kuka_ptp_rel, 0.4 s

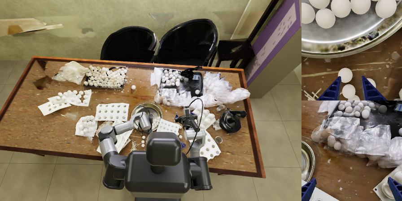R joints -11 -7 -6 -139 -14 86 -93, 442 -212 232, 82 13 -56, 17 -99 2, 103. L joints -58 38 -61 -96 61 89 37, 329 93 55, 0 0 -100, -26 -97 0, 31. Camera -90 9 1426, 48 3 -88, 1 -100 -2

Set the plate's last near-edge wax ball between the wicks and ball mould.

L: PTP_REL {A1 -1.90, A2 -3.15, A3 0.56, A4 5.28, A5 0.20, A6 0.05, A7 -0.56}
L: GRIP(30.2)
